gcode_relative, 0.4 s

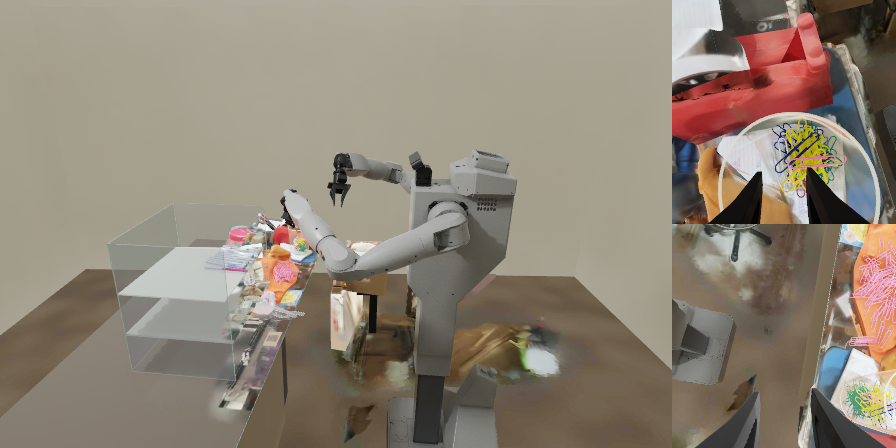R 461 -132 247, -1 61 -79, 97 18 13, 31. L 650 -113 138, -1 -59 -81, -96 24 -17, 27. Base. Head 0 34. Camera 259 1782 851, 10 -93 -34, -99 -11 0

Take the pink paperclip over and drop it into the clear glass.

T1 G91 G1 X0.0 Y0.0 Z0.0 A0.0 B0.0 C0.0 S32.3
T2 G91 G1 X-2.4 Y3.5 Z38.6 A0.0 B-0.1 C-0.3 S28.3
